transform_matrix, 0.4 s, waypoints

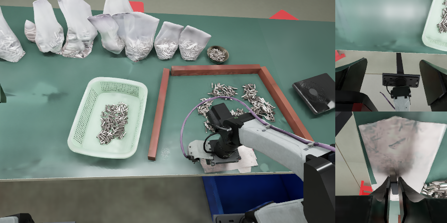R 212 -274 20, -5 -3 -100, 100 5 -5, 12. L 271 356 317, 46 2 -89, 1 -100 -1, 87. Camera 2 3 736, 48 -10 -87, -5 -99 9
right matrix: -0.054 0.997 -0.048 0.212 0.998 0.053 -0.026 -0.274 -0.023 -0.050 -0.999 0.020; gripper: 0.012
left matrix: 0.886 0.012 0.464 0.271 0.005 -1.000 0.018 0.356 0.464 -0.014 -0.886 0.317; gripper: 0.087

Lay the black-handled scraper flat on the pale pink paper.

right matrix: -0.054 0.998 -0.020 0.216 0.999 0.054 -0.002 -0.267 0.000 -0.020 -1.000 0.019; gripper: 0.000
left matrix: 0.886 0.012 0.464 0.271 0.005 -1.000 0.018 0.356 0.464 -0.013 -0.886 0.317
